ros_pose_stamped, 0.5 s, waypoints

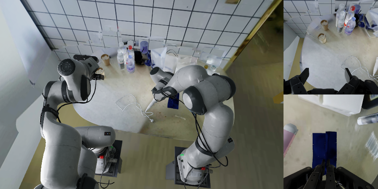R 438 -165 53, -5 -49 -87, -6 -87 49, 9. L 342 365 385, 47 2 -88, 1 -100 -2, 89. Camera -188 41 1216, 48 3 -88, 10 -99 2
right_pose: {position: {x: 0.4376, y: -0.1652, z: 0.0527}, orientation: {x: 0.967, y: -0.037, z: -0.015, w: 0.253}}
right_gripper: {position: 0.0087}
left_pose: {position: {x: 0.3418, y: 0.3646, z: 0.3853}, orientation: {x: -0.970, y: -0.002, z: -0.242, w: 0.010}}
left_gripper: {position: 0.0890}

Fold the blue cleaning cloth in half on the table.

right_pose: {position: {x: 0.4397, y: -0.1520, z: 0.0436}, orientation: {x: 0.967, y: -0.039, z: -0.014, w: 0.250}}
right_gripper: {position: 0.0003}
